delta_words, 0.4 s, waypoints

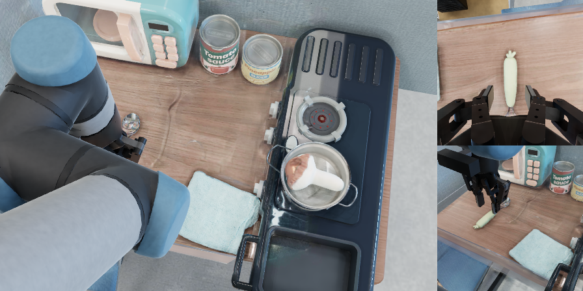R -166 705 269, 0 100 -1, -95 0 31, 44. Camera 758, 0 93 37, 100 0 0

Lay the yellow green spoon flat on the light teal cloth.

R left 3 down 28 near 5 close 6
